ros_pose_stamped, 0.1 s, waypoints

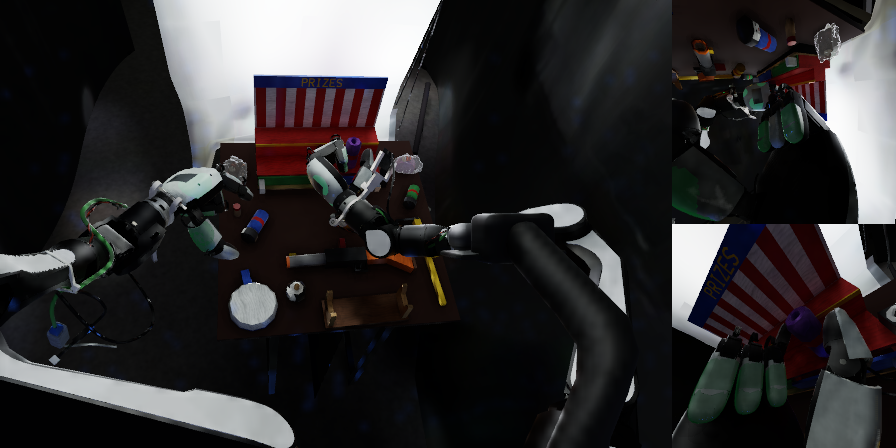R 584 -66 112, 74 -43 -52, -52 -86 -3, 50, tips 45 109 70, 47 35 75, 21 76 6, 35 73 -11, 48 72 -25. L 410 176 112, -21 -87 -44, 96 -27 6, 97, tips 27 -131 74, 27 -7 78, 20 -73 13, 36 -71 1, 49 -73 -16. Camera -34 159 800, 52 -20 -83, -16 -98 13
right_pose: {position: {x: 0.5835, y: -0.0656, z: 0.1122}, orientation: {x: 0.838, y: -0.241, z: 0.475, w: 0.118}}
right_gripper: {position: 0.0504}
right_thumb: {thumb_x: 0.0447, thumb_y: 0.1087, thumb_z: 0.0700}
right_index: {index_x: 0.0471, index_y: 0.0349, index_z: 0.0755}
right_middle: {middle_x: 0.0215, middle_y: 0.0760, middle_z: 0.0056}
right_ring: {ring_x: 0.0346, ring_y: 0.0735, ring_z: -0.0106}
right_little: {little_x: 0.0481, little_y: 0.0725, little_z: -0.0250}
left_pose: {position: {x: 0.4098, y: 0.1760, z: 0.1121}, orientation: {x: 0.685, y: 0.500, z: -0.405, w: 0.341}}
left_gripper: {position: 0.0970}
left_thumb: {thumb_x: 0.0265, thumb_y: -0.1308, thumb_z: 0.0743}
left_index: {index_x: 0.0267, index_y: -0.0073, index_z: 0.0785}
left_middle: {middle_x: 0.0200, middle_y: -0.0731, middle_z: 0.0134}
left_ring: {ring_x: 0.0357, ring_y: -0.0715, ring_z: 0.0013}
left_little: {little_x: 0.0489, little_y: -0.0728, little_z: -0.0159}

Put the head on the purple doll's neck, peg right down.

right_pose: {position: {x: 0.5747, y: -0.0600, z: 0.1096}, orientation: {x: 0.839, y: -0.240, z: 0.474, w: 0.118}}
right_gripper: {position: 0.0588}
right_thumb: {thumb_x: 0.0446, thumb_y: 0.1090, thumb_z: 0.0700}
right_index: {index_x: 0.0471, index_y: 0.0346, index_z: 0.0755}
left_pose: {position: {x: 0.4116, y: 0.1794, z: 0.1131}, orientation: {x: 0.687, y: 0.499, z: -0.402, w: 0.342}}
